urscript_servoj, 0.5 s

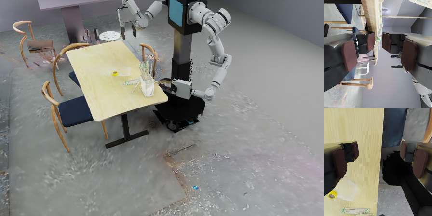R joints 152 -109 -63 -99 121 -142 -143, 353 -433 169, -1 0 -100, -100 -2 1, 101. L joints -55 -96 67 -91 -106 81 32, 319 183 5, 62 -78 0, -1 -1 100, 24. Camera 1020 1642 1186, -33 -66 -67, -90 44 0
servoj([2.6613, -1.8942, -1.1029, -1.7258, 2.1147, -2.4779, -2.4937]) # right
rq_move(0) # right
servoj([-0.9628, -1.6709, 1.1627, -1.5845, -1.8518, 1.4211, 0.5660]) # left
rq_move(196) # left

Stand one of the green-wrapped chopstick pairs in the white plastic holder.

servoj([-0.9543, -1.6555, 1.1834, -1.5866, -1.8703, 1.4020, 0.5707]) # left
rq_move(211) # left
